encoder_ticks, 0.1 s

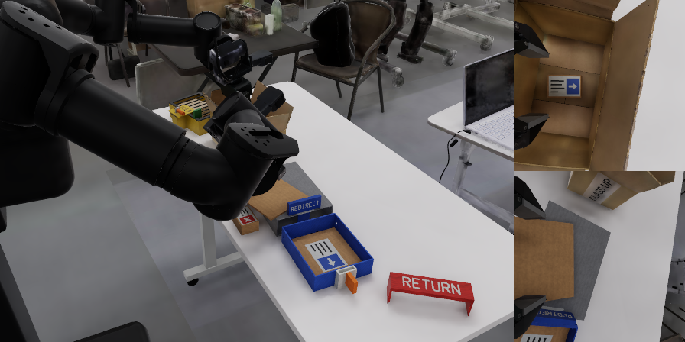R joints -61 -33 84 -105 -110 25 -64, 455 -17 129, 51 15 -85, 28 -96 0, 92. L joints -57 45 -61 -74 132 48 69, 510 277 115, 17 4 -99, 24 -97 0, 72. Camera 39 -869 761, 34 75 -56, 91 -42 0
1356,1671,3008,858,800,2336,1321,92,1401,2560,1350,1202,3549,2598,2834,72

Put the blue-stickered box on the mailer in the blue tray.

1356,1671,3008,857,801,2335,1321,91,1407,2533,1334,1255,3493,2599,2773,71
